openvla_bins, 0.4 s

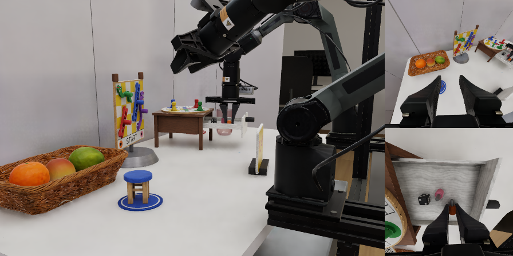R 125 -23 1188, -1 98 18, 98 5 -17, 14. L -15 -122 691, -61 43 66, 68 -13 72, 40. Camera 282, 0 -98 -18

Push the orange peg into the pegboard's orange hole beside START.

128 128 127 127 128 128 75 128 128 128 128 128 128 102
